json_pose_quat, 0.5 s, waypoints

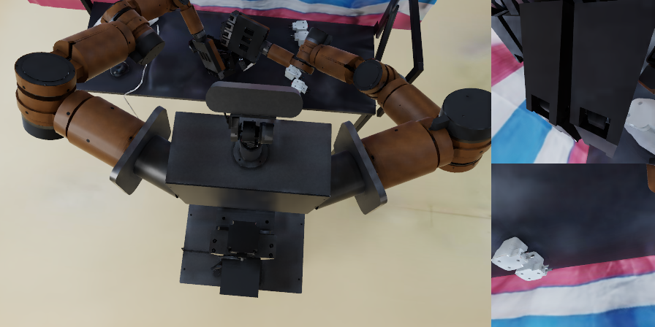R 543 74 73, 59 -14 -80, -71 -56 -43, 69, tips -95 -70 152, -116 -141 156, -93 -160 152, -37 -90 43, -19 -109 36. L 499 104 45, 71 -65 -29, -71 -67 -24, 14, tips -99 82 141, -88 103 142, -55 106 136, -37 90 43, -19 110 34. Camera -296 -2 1281, 27 1 -96, 8 -100 1
{"right": {"position": [0.543, 0.074, 0.073], "rotation": [0.086, -0.827, 0.463, -0.308], "gripper": 0.069, "thumb": [-0.095, -0.070, 0.152], "index": [-0.116, -0.141, 0.156], "middle": [-0.093, -0.160, 0.152], "ring": [-0.037, -0.090, 0.043], "little": [-0.019, -0.109, 0.036]}, "left": {"position": [0.499, 0.104, 0.045], "rotation": [0.145, 0.706, -0.382, 0.578], "gripper": 0.014, "thumb": [-0.099, 0.082, 0.141], "index": [-0.088, 0.103, 0.142], "middle": [-0.055, 0.106, 0.136], "ring": [-0.037, 0.090, 0.043], "little": [-0.019, 0.110, 0.034]}}

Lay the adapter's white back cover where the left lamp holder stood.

{"right": {"position": [0.543, 0.076, 0.068], "gripper": 0.067, "thumb": [-0.094, -0.070, 0.152], "middle": [-0.092, -0.160, 0.152], "little": [-0.019, -0.109, 0.035]}, "left": {"rotation": [0.145, 0.707, -0.381, 0.578], "gripper": 0.012, "index": [-0.089, 0.104, 0.141]}}
